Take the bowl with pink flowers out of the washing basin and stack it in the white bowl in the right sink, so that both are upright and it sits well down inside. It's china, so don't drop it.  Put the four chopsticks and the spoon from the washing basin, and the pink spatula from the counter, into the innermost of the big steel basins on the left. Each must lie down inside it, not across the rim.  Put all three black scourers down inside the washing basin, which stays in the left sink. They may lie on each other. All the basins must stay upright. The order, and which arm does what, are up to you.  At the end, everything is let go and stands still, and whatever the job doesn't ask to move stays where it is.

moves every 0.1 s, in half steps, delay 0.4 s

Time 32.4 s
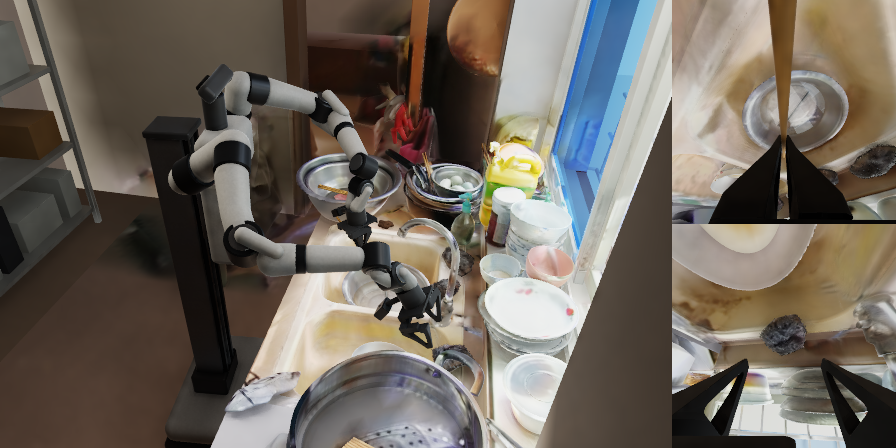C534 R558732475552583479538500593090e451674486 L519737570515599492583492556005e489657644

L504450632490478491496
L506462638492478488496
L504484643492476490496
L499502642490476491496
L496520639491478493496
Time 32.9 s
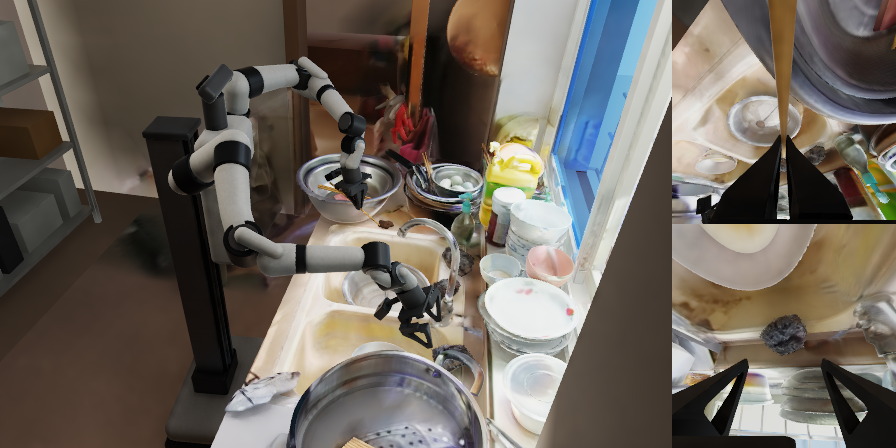C534 R558732475552583479538500593090e451674486 L519721600522597489572492569005e471641668

L492530639494482496496
L489558620492478496496
L493576606491472493496
L488586563492478496496
L489582523496488499496
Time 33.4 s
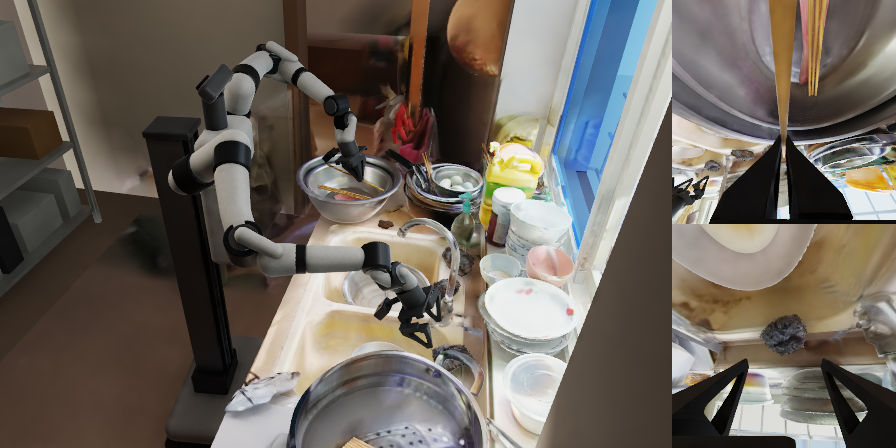C534 R558732475552583479538500593090e451674486 L521718633535593486557491582005e447634682

L497560499
L496548495
L499526503500500500514
L497512503500500500513
L497504503502500499510
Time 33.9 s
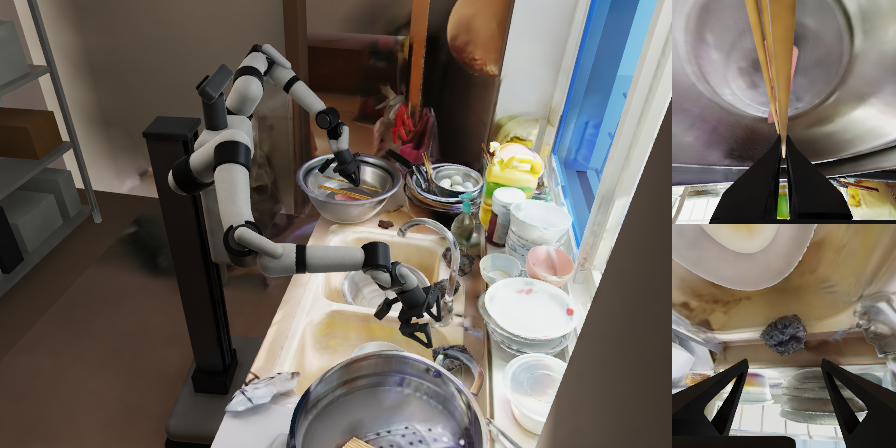C534 R558732475552583479538500593090e451674486 L520735649541590486542495591005e441636684

L497504503
L496504501
L498504501
hold
hold
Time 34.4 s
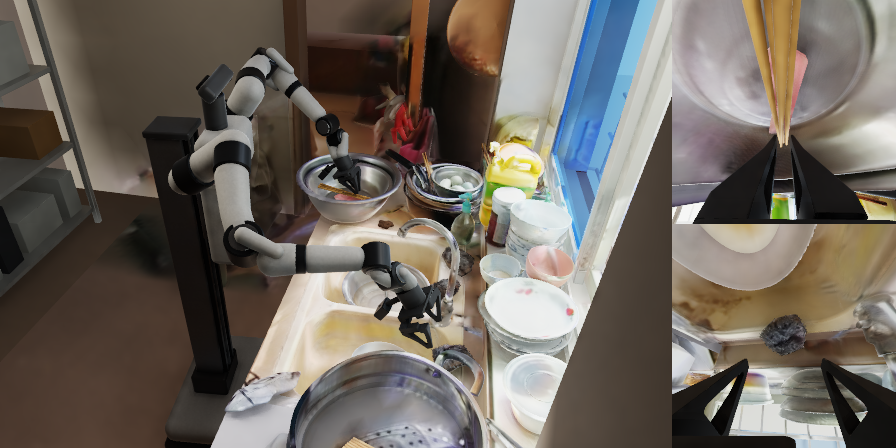C534 R558732475552583479538500593090e451674486 L520739649542590485541495591016e443638685

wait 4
L492466503499498503500
L485434505499494503500
L497422480494470506510
L512434449488448513510
L526438404487452511506
L531438379489464510500
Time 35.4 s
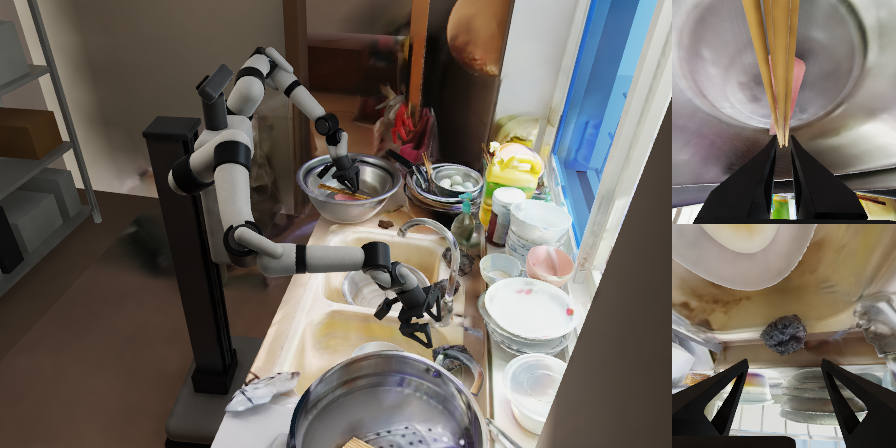C534 R558732475552583479538500593090e451674486 L518737650541590487541495591016e443637685

L534440367487460511500
L536442368487452511500
L530462369486446514500
L529478367484444514500
L525506368484446516500
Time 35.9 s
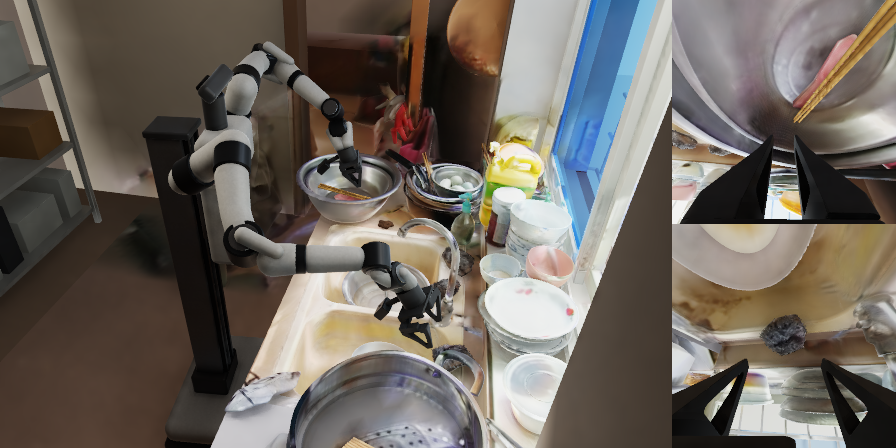C534 R558732475552583479538500593090e451674486 L521722633533594495500505600025e446635682

L524524371484446516500e607576443
L521554378483444519500e603594432
L515574380481444519500
L511590388484446521500
L512592390485450518500
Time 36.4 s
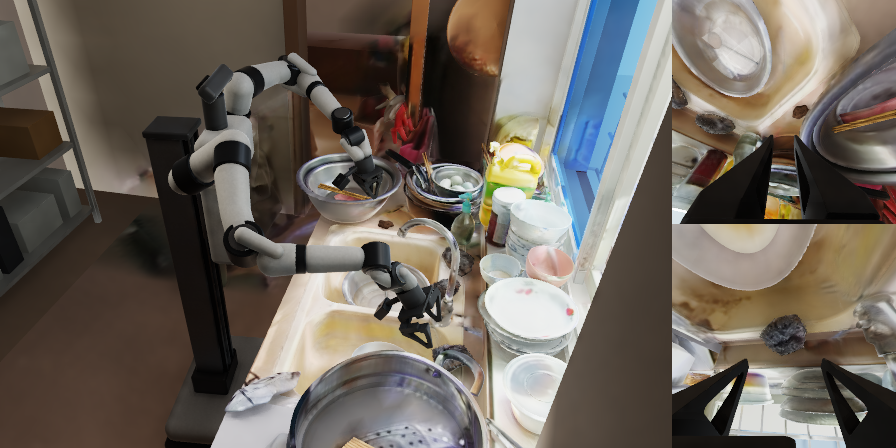C534 R558732475552583479538500593090e451674486 L530717602524597499448513585025e467643673

L511596394485450518500
L515592393484448516500
L515578405485454512500
L509566416487462511500
L510552431488468508500
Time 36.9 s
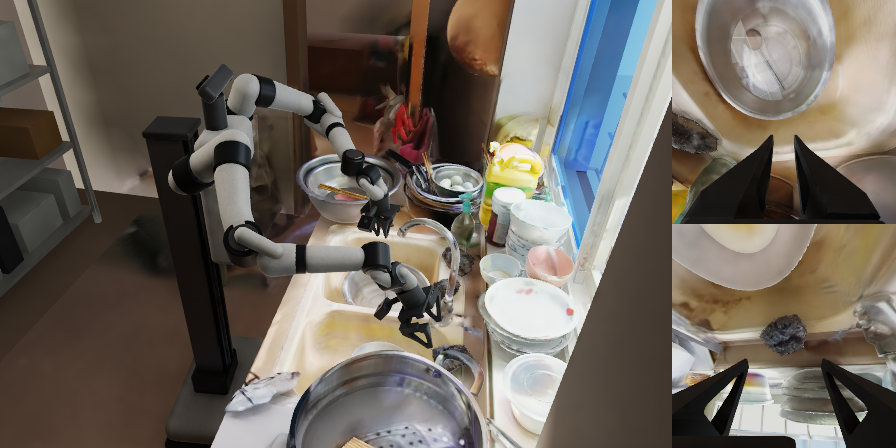C534 R558732475552583479538500593090e451674486 L536738577510599497411511545025e486667652

L512546443490472508500
L509536452491478505500
L509530461493480505500
L507514476496488501500
L504502488
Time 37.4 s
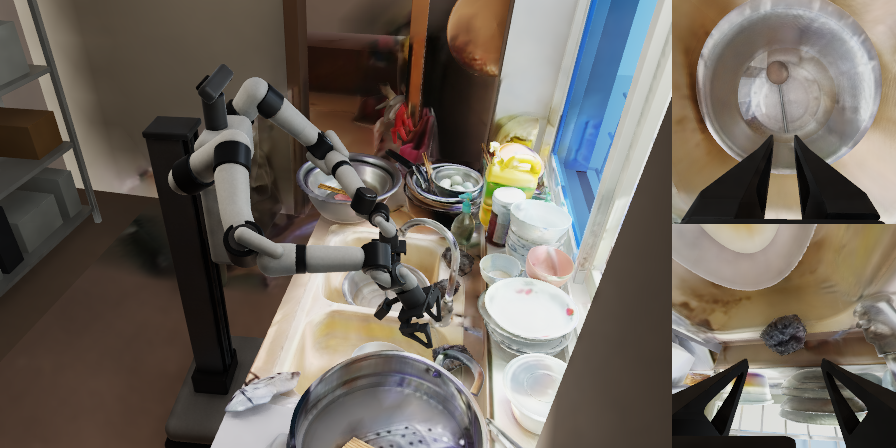C534 R558732475552583479538500593090e451674486 L539757558501599489400502509025e489686630

L505496496
L506496500
L506496500
L506498500
L506498500
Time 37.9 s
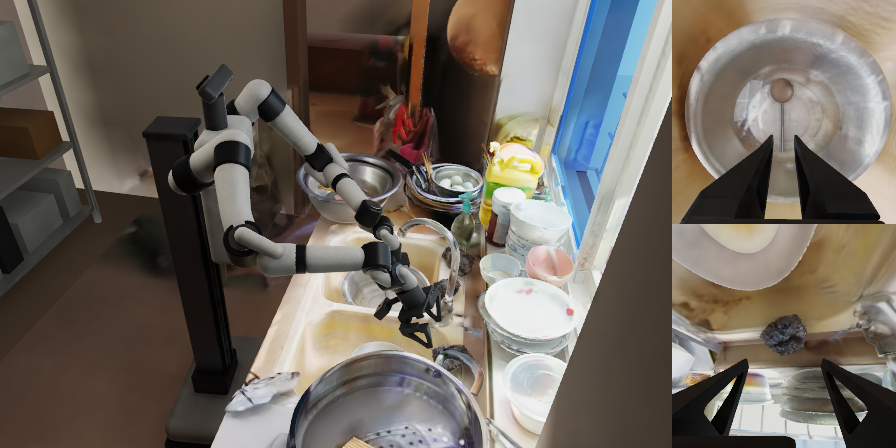C534 R558732475552583479538500593090e451674486 L540763553500599486400499498025e488691621

L504496499
L501498497
L502500499
hold
R511520494 L502524499
R521542488 L502552499
R526562491 L496580501
R532568499 L494590502
R530556500 L493572498
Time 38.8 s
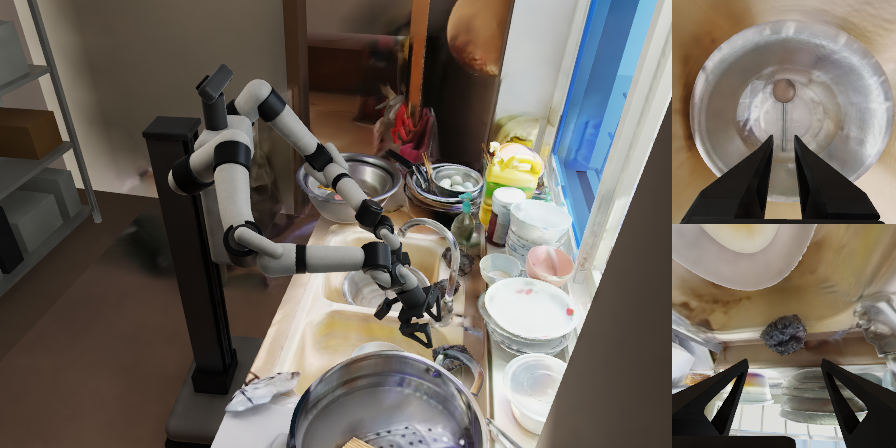C534 R559733475552583478538500593090e452674486 L541763552501599486400501497025e488692621

R527542503 L494552494
R523530505 L497536492
R520526503 L499530496
R512514504499500496460 L497520499498500501475
R509502507501500496460 L496510499500500500475
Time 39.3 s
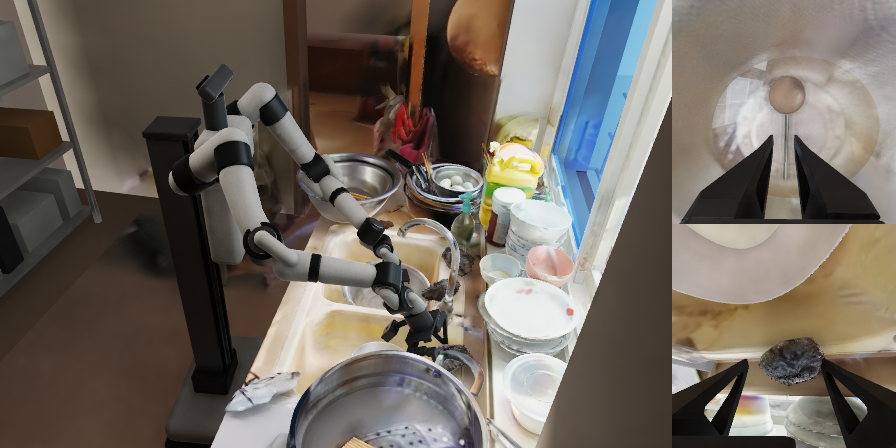C534 R563748471550584478538501592090e460679494 L541780553501599486400500497025e485697616

R503500503499500498460 L498502501500500500489
R499504496498500501460
R499504496500500500462
R499504498500500500478 L499504503
hold
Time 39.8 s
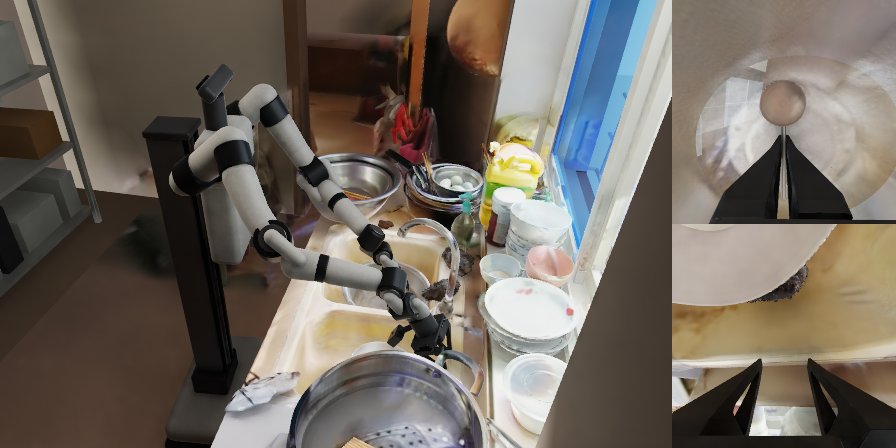C534 R567751472553582479538500593047e464681498 L541785552501599485400501497005e484699613

hold
hold
hold
hold
hold
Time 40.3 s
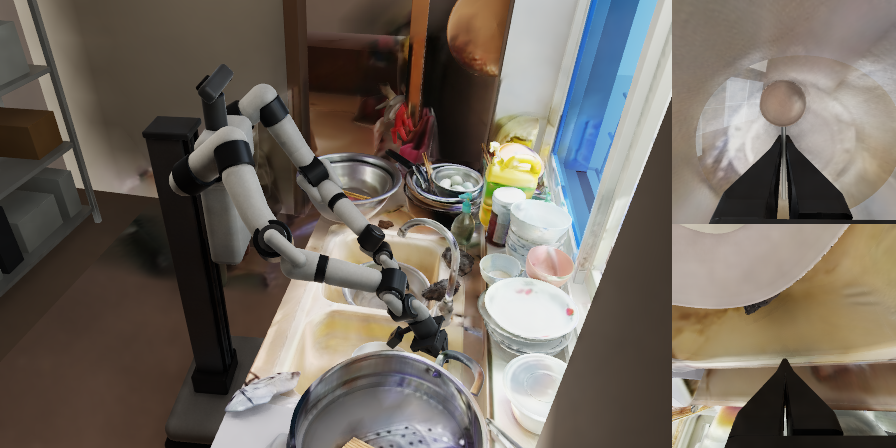C534 R566752471552583478538500592000e464681498 L541785552501599485400501497005e484699613

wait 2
R492476503 L498468501
R486450507 L498436501
R476454523496492495540 L502396499502512499496
R465478538494486494540 L509372501501522497496
R452508562496484495540 L510364509501538496496
R451512570496486495540 L507370525502548495496
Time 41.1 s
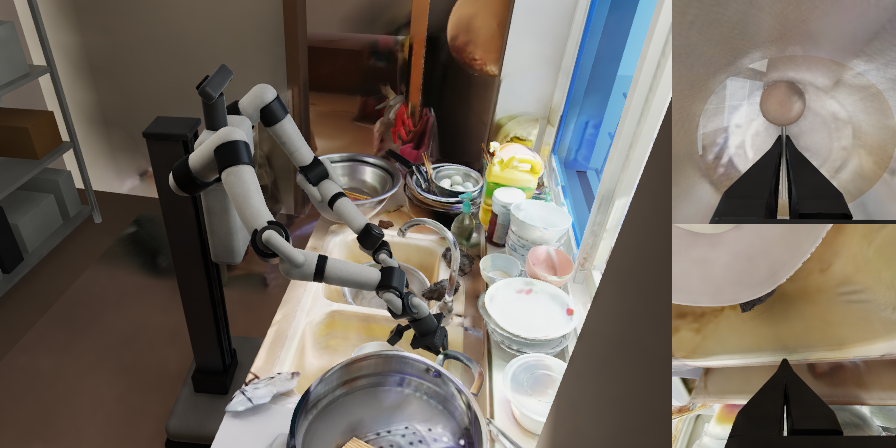C534 R567748473553582480537498593000e462681496 L541782552501599485400500497005e484698615

R456502579497486492540 L497388558505550496496
R460498586497484491533 L492396579504548494496
R465496593497482491517 L486414605505544496496
R468492594495482491506 L484426616506538498496
R478484593494484489500 L481432619506538498496
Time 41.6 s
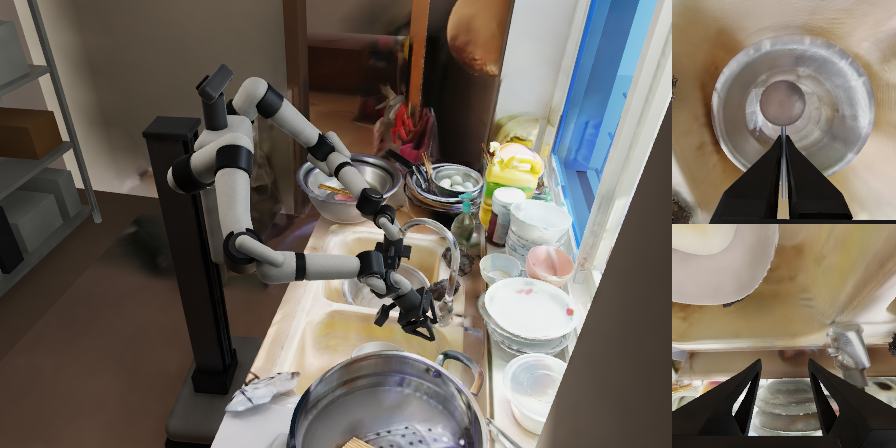C534 R560741489563576486524498597065e448678486 L540751553498599485404502527005e490683630

R484478593497484491500 L482430617503540497496
R489476589497484492500 L484430618503542497496
R493474587497486491500 L482436623505544496496
R497474569497490492500 L477452627505544496496
R500478555498492494500 L475460628503544497496
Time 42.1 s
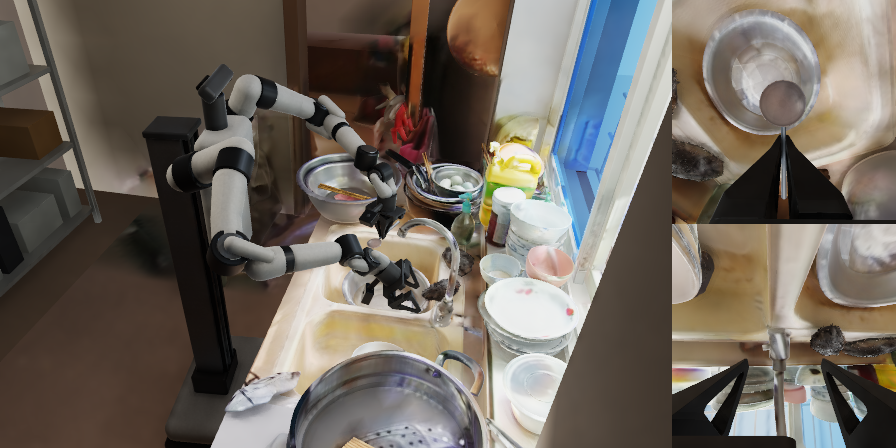C534 R554737514572569495508499600090e442677483 L535732577495599488423503564005e485666656

R502488523 L476474629504544499496
R498498507 L476482629503544497496e445454536
L478500629503544497496e453466529
L476510631503542497496
L477522627503540497496
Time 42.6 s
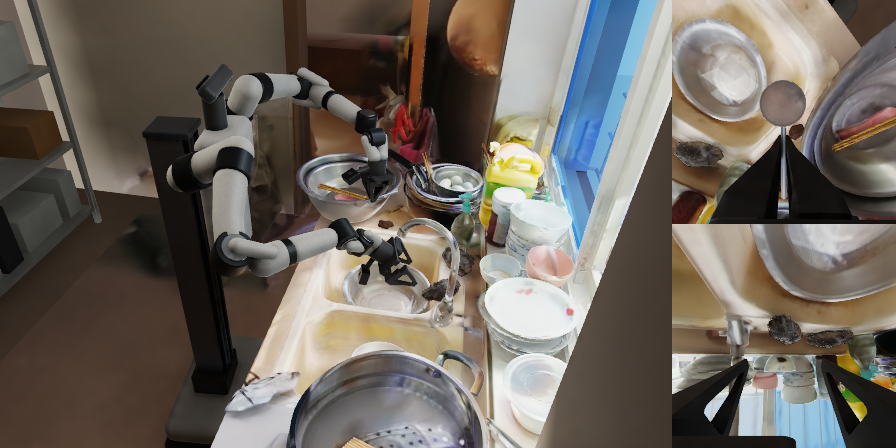C534 R553732532577564502498500600090e443679484 L529719607493600493457504590005e471652674

L476530625504538499496
L475540621504536499496
L474546617502536499496
L476548583503532501496
L478548540501526504496
